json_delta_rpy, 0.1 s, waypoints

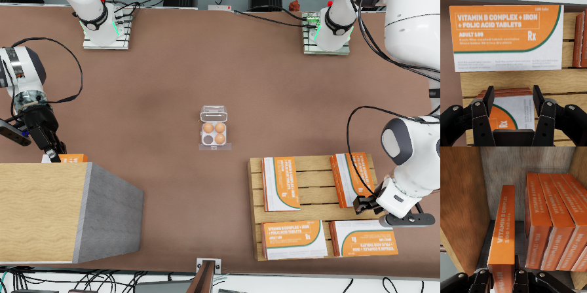R 703 -397 355, 83 55 4, 5 -1 -100, 25. L 797 493 200, 25 -2 -97, 3 -100 3, 57. Camera 876 35 1040, -32 0 -95, -2 100 0

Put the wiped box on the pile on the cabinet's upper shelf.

{"right": {"position": {"x": 5.7, "y": -0.6, "z": -2.9}, "rotation": {"roll": 1.0, "pitch": 2.0, "yaw": -0.9}, "grip": 0.00}, "left": {"position": {"x": 2.3, "y": 10.6, "z": -16.2}, "rotation": {"roll": 1.4, "pitch": -0.4, "yaw": 1.3}, "grip": 0.65}}
